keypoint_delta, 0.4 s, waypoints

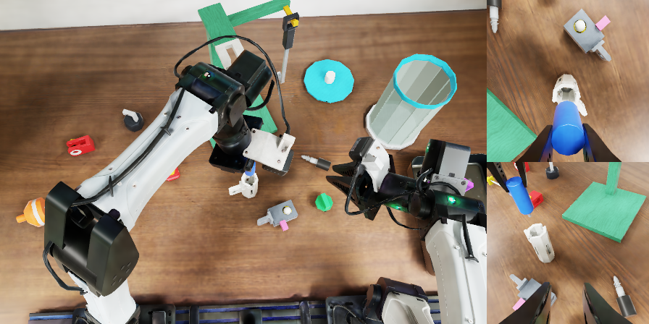R 161 705 249, -76 48 45, 54 8 83, 23. L -1 706 274, 24 97 -8, -33 1 -95, 21. Camera 890, -1 93 36, 100 1 0

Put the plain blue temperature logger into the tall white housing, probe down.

R500501500502500503497499496 L502518503507500518494501478
